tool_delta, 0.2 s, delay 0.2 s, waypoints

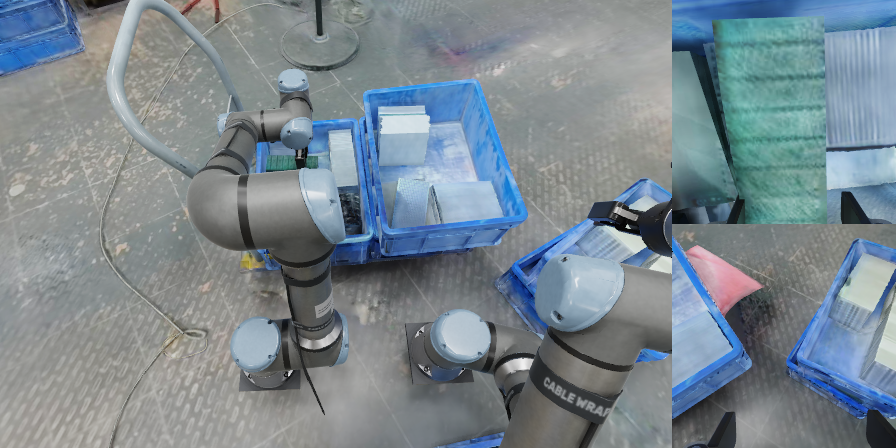R 467 534 279, 24 87 44, 88 0 -48, 88. L -112 925 739, 1 100 0, 4 0 100, 66. Camera 1261, -1 88 48, 100 1 0

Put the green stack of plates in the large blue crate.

R500500500500500500500 L538500515500500500500
